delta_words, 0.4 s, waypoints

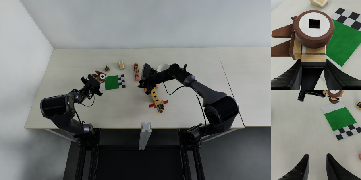R 28 710 429, -71 70 11, 21 5 98, 24. L -265 829 512, 22 62 76, 73 41 -54, 31. Camera 934, 0 88 48, 100 0 0

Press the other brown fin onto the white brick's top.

R up 1 tipaway 0 open 1 L left 58 down 26 near 8 tipnear 8 ccw 28 tipright 19 close 31
